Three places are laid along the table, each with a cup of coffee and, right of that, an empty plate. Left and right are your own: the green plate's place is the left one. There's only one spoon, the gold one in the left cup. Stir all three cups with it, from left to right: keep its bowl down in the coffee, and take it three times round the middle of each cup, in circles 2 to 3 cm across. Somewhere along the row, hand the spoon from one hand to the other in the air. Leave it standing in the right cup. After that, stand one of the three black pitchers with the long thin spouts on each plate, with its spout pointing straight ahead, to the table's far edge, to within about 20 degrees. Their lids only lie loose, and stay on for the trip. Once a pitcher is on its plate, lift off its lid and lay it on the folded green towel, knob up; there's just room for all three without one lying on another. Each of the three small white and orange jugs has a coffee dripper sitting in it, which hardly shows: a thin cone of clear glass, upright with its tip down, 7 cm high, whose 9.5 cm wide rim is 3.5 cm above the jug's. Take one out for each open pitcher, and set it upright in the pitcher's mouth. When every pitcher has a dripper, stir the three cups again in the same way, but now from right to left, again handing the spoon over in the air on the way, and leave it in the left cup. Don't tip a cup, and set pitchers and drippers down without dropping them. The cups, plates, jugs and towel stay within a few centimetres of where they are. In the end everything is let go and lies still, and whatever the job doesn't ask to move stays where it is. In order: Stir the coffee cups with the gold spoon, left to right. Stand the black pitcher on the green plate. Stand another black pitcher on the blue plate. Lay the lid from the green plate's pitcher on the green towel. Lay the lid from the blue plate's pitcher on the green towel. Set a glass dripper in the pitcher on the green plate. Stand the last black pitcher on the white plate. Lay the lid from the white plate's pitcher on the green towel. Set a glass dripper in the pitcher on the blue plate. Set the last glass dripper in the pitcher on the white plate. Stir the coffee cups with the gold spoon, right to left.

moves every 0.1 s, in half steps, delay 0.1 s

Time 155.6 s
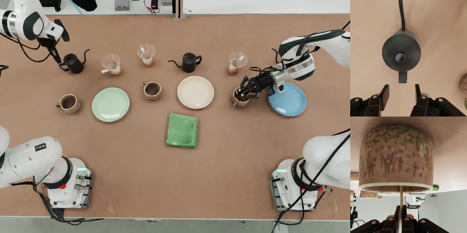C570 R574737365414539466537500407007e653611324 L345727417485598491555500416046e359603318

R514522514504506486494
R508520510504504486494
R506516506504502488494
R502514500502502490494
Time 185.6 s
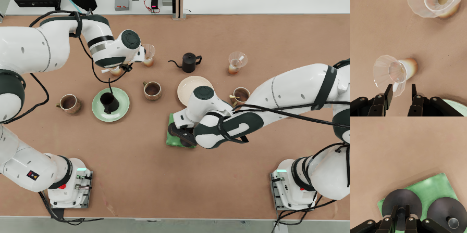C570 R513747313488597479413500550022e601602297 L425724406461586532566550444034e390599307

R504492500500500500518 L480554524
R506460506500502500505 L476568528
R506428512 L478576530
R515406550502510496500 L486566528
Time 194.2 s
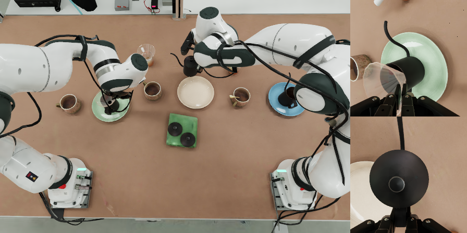C570 R532733399502600500550498586018e600614317 L422732362450586504586550493007e389595298

R486488360500614506490 L496514510
R478486368500614508490 L498508506
R472496384500610508490
R470504398500604506490
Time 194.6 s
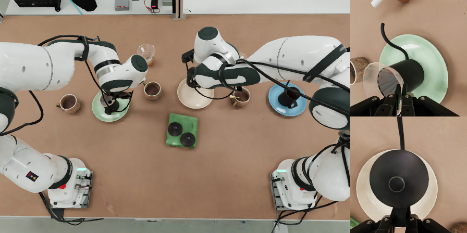C570 R530734377503600500590497544018e601606306 L422734363450586504586550492007e390596299

R475516428500580506490
R481522456500558506490
R488526484500534506490
R492528500500520506490
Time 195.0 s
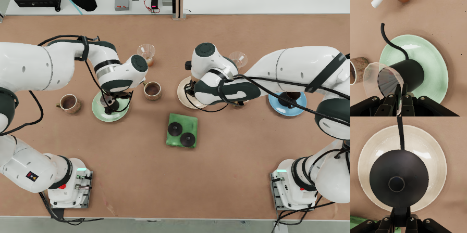C570 R527738364503600500600497507018e600604300 L422734363450586504586550492007e390596299

R490528508500510506490
R486532512500508506490
R482530512498506506490
R480526512498506506490
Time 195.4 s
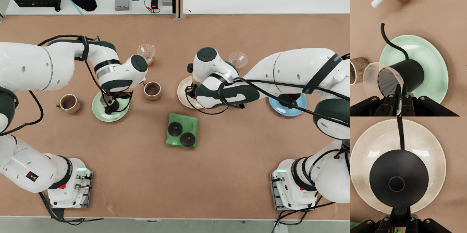C570 R529742363502600500600498502018e599604301 L422734363450586504586550492007e390596299

R480518512500504506490
R480510514500504504490
R482504512
R482502512
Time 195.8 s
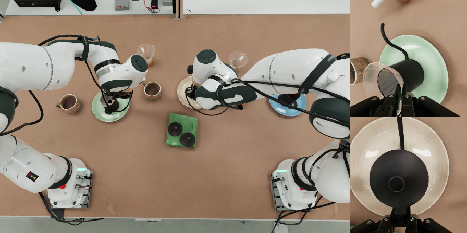C570 R528744363502600500600498502018e598605302 L422734363450586504586550492007e390596299

R482502512
R482502512
R482502512
R484502510
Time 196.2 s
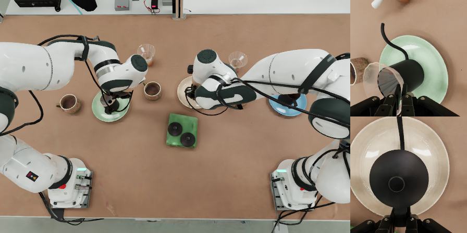C570 R528744364501600500600499500018e598606302 L422734363450586504586550492007e390596299

R488502508
R492502506
R498502504
hold
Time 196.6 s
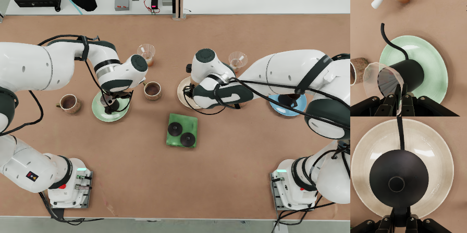C570 R526745365500600500600500499018e596606302 L422734363450586505586550492007e390596299

R504502498
R504502498
R504502498
R504502498
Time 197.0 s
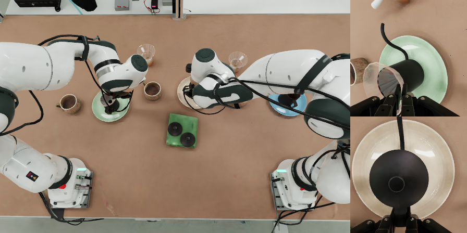C570 R526745365500600500600500500018e596607302 L422734363450586505586550492007e390596299

R504502498
R504502498
R504502498
R504502498
R504500498498500500523 L498500498500500500527
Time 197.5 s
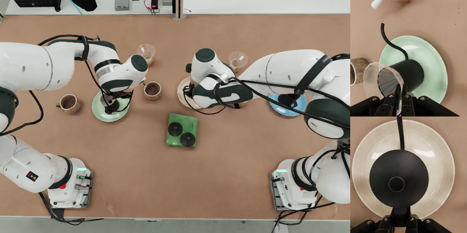C570 R526745365500600500600500500018e596607302 L422734363450586505586550492007e390596299

R504500498498500500523 L498500498500500500527
R504500496498500500523 L498500498500500500527
R504500498500500500511 L498500498500500500516
hold
